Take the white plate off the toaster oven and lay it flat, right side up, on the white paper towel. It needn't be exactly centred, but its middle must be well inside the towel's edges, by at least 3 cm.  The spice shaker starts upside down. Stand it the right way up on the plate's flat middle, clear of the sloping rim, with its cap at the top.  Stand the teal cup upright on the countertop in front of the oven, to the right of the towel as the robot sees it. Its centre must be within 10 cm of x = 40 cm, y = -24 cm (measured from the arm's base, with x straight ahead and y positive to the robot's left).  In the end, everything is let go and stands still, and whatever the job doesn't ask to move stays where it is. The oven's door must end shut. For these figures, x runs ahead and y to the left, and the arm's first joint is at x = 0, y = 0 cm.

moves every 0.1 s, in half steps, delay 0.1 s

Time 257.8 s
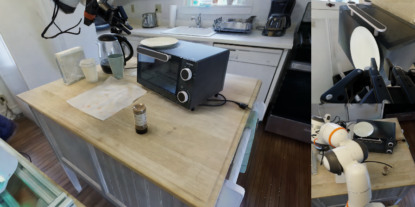C532 R466533464575551459456586526019e400460379

R524502527493504493500
R520498522493504493500
R520496519493504493500
R519496518492502494500
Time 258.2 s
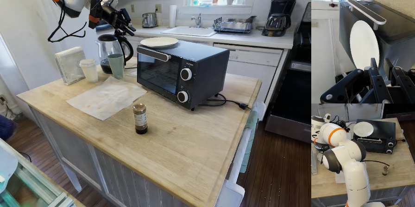C532 R469535467576549457458587525019e401464383

R519496518492502494500
R516496515493502495500
R512494511496502496500
R510490508496502496500
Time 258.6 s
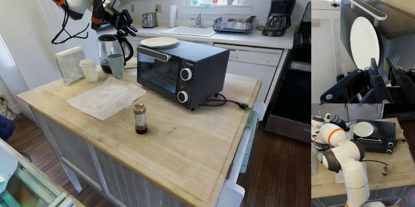C532 R470536469576547456459588524019e401467386

R507488505496502496500
R506486503494500497500
R506488503
R506488503
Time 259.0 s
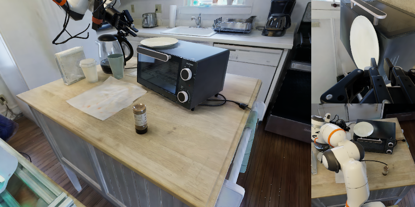C532 R471536469576547456459588524019e401468386

R507488502
R507488502
R507488502
R507488502
R506488503
R504490502
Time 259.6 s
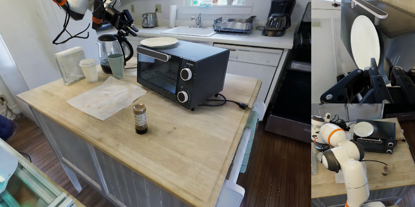C532 R471535469577546456460589523019e401468386

R501494501
hold
hold
hold
hold
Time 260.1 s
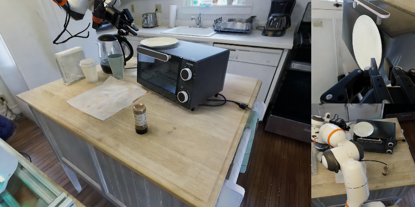C532 R471535469577546455460589523019e401469387

hold
hold
hold
hold
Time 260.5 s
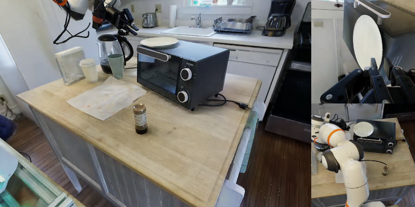C532 R472534469577545455460589522019e401469387

hold
R504506499
R509510498
R516522494
R523532493
R527536491
R530536492
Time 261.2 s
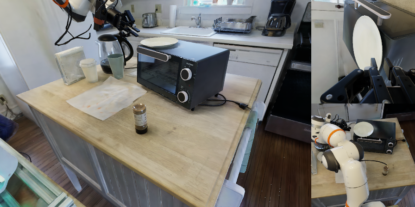C532 R473536468577544454461590521019e402470387

R532532493
R529528493507498502500
R530524492507498502500
R530522489507496502500
